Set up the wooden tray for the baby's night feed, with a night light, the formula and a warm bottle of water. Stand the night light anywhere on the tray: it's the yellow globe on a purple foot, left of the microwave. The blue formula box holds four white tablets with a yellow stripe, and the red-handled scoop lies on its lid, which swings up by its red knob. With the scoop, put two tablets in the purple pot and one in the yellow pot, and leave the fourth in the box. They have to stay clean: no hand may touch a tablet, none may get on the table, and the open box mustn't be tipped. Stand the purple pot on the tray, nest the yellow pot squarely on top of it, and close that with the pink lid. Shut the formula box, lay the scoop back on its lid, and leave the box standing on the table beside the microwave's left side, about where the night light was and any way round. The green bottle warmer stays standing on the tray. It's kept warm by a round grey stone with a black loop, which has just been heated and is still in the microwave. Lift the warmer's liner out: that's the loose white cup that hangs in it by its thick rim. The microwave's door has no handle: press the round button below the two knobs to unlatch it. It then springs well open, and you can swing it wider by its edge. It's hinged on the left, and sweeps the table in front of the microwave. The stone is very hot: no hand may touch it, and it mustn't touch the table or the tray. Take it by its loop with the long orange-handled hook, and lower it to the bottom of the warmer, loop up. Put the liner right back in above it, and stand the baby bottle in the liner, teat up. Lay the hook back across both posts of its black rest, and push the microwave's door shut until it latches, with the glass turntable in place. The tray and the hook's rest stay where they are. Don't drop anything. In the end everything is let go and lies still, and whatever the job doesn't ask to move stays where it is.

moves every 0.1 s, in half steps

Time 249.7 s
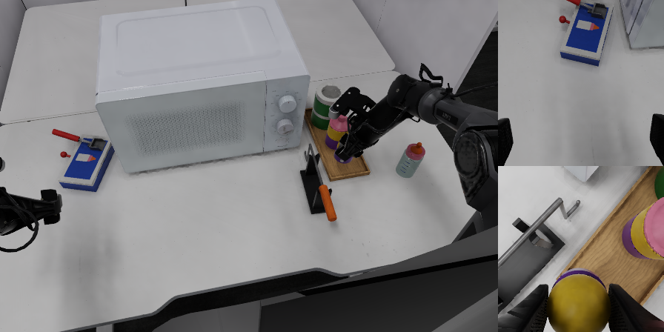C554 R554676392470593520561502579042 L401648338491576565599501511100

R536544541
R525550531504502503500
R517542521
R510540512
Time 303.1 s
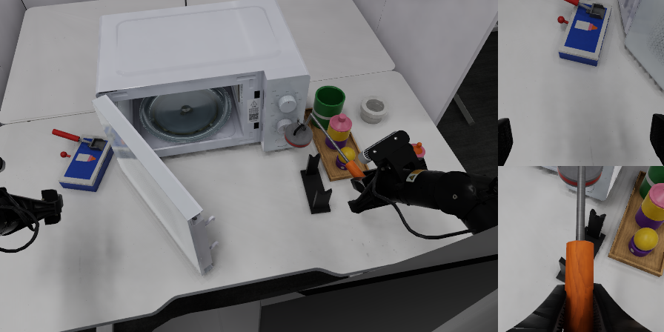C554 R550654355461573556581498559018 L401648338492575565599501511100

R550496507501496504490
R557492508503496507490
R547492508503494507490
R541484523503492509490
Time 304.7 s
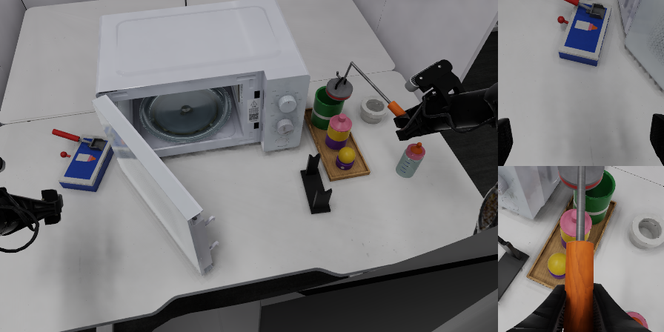C554 R575645389463576554580496560018 L401648338492575565599501511100

R497498562491500505490
R495500552491500505490
R494502546491500507490
R495504538493498507490
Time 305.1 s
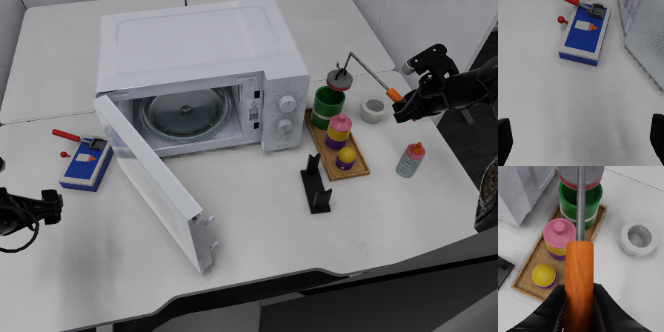C554 R576645397465578552580496560018 L401648338492575565599501511100

R495504530493498507490
R491502519495498507490
R486508510493498507490
R485514504491498505490
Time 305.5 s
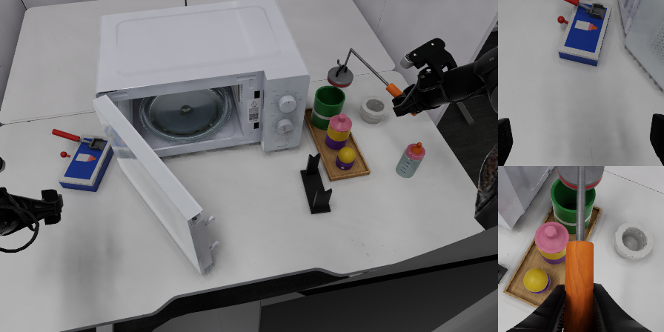C554 R577646401466579551580496560018 L401648338492575565599501511100

R487520504489498504490
R489522504489498504490
R489520504491498505490
R489512504493500505490
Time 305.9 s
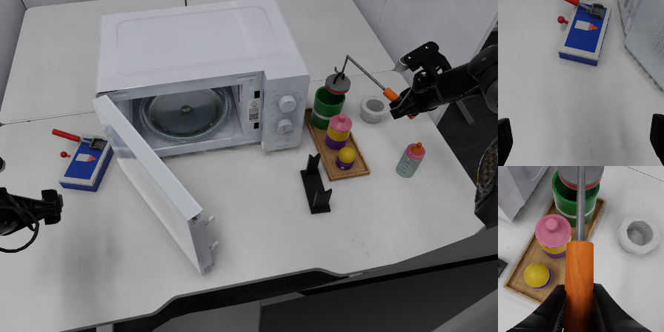C554 R577649401467582547579497561018 L401648338492575565599501511100

R489506502495500505490
R491502505497500506490
R491502505497500506490
R491502505499500508490
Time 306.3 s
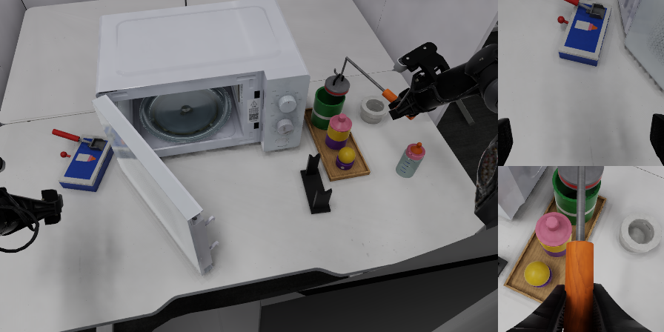C554 R576649400467582546579497561018 L401648338492575565599501511100

R491502505499500508490
R491502503497500508490
R491502503497500508490
R489502502497500508490
R491502503497500508490
R491502503497500508490
R491502503497500508490
R491502503497500508490
R491502503497498508490
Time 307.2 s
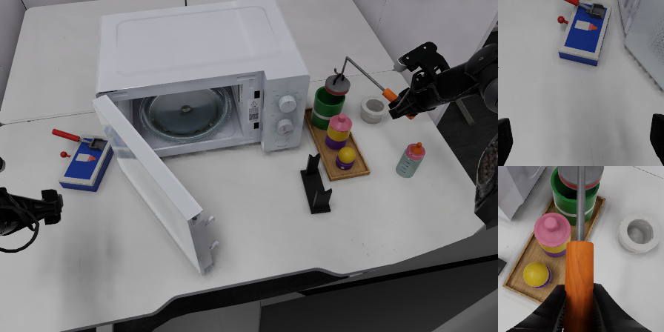C554 R577649401467582547580497560018 L401648338492575565599501511100

R490502500497498508490
R490500498
R492500499
R492500499
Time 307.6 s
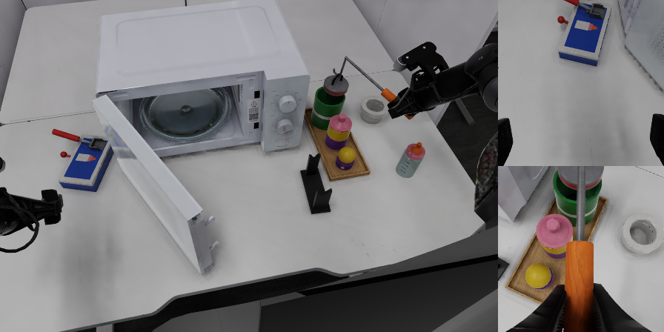C554 R576650401466582546579499561018 L401648338492575565599501511100

R492500499
R492498499
R492498499
R494500499
R496500499
R496500499
R496500499
R492504501498500502490
R489508502494500501490
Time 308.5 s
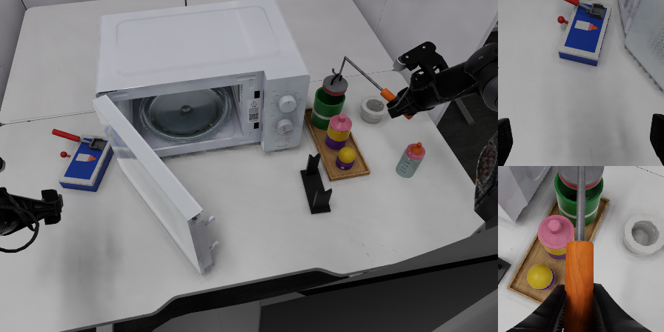C554 R576650401465582545579500561018 L401648338492575565599501511100

R491510505
R493512503494500499490
R494516501494500497490
R496516501494500497490
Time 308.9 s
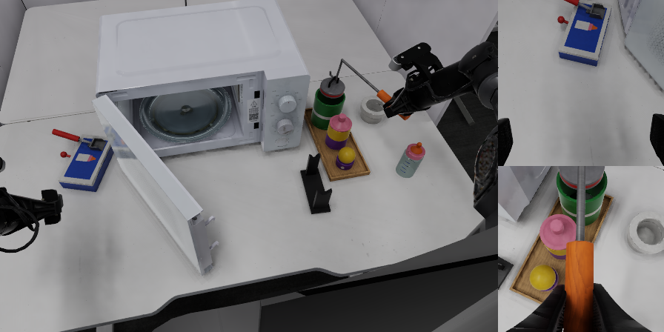C554 R574652402465584543580502561018 L401648338492575565599501511100

R498518502
R502518502
R502516502499500496490
R502520500
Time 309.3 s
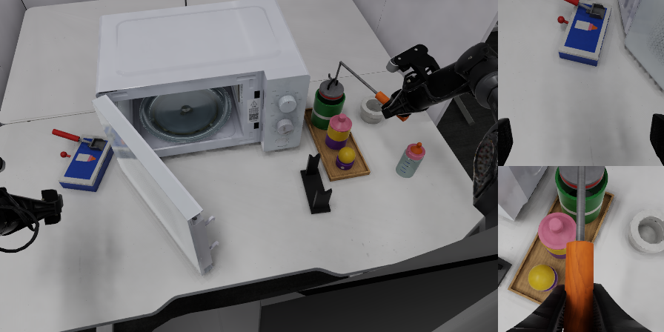C554 R574653402466584542580502560018 L401648338492575565599501511100

R500524498
R501526496
R501526496496500497490
R501526496
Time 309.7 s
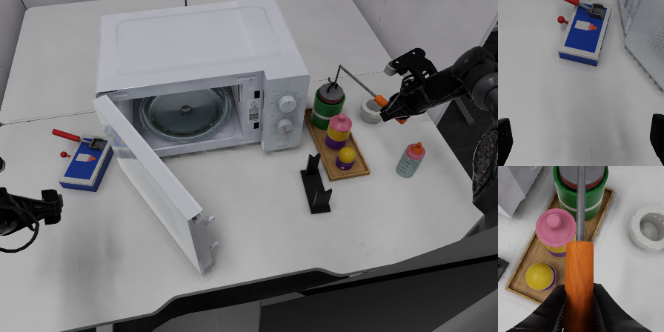C554 R574655402467585542580502560018 L401648338492575565599501511100

R501524496
R501526496496498497490
R501526496
R499526496
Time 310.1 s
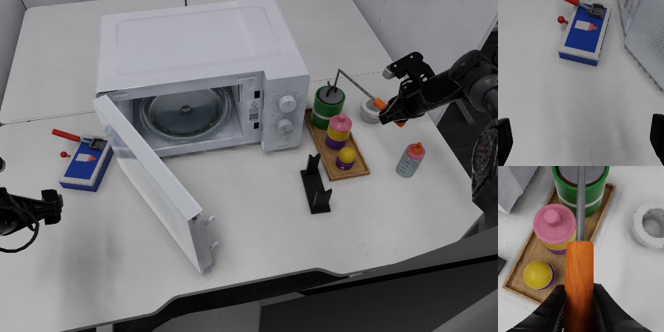C554 R574658402467585541580502560018 L401648338492575565599501511100

R499526496496498497490
R498526498
R498524498
R499526496
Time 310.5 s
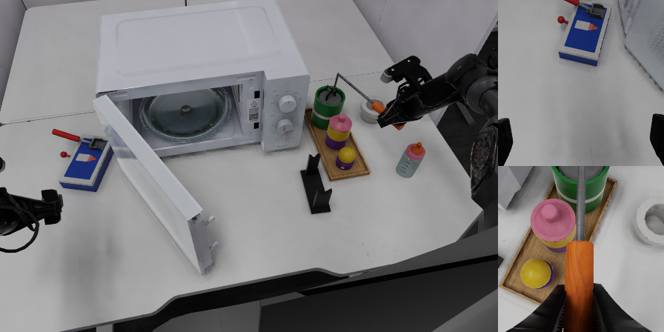C554 R574661403468586540580502560018 L401648338492575565599501511100

R499526496496500497490
R496524497
R496524497
R499526496496498497490
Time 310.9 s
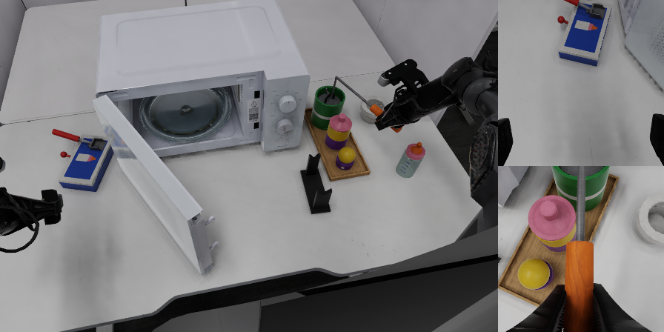C554 R574663403468586539580502560018 L401648338492575565599501511100

R501526496
R499526496
R499526496496500497490
R499524494
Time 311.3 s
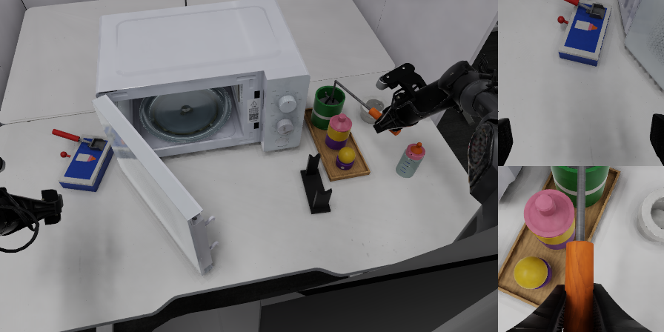C554 R574666403469587538580502560018 L401648338492575565599501511100

R499524494
R499526494496498497490
R499526496
R499526496
